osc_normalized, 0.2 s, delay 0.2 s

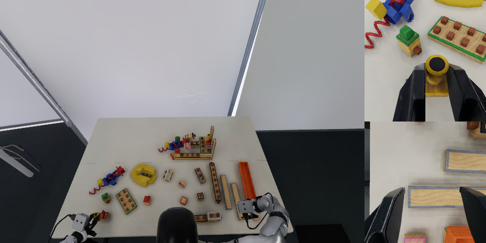R 185 -305 87, 9 45 -89, 99 4 12, 48. L 182 379 120, 81 -24 -53, -32 -94 -7, 17. Camera -64 -9 1015, 67 -3 -74, -4 -100 0

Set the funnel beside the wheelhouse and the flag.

[0.000, 0.000, 0.000, 0.000, 0.000, 0.000, -0.16, -0.012, 0.011, -0.072, -0.020, -0.006, 0.068, 0.90]
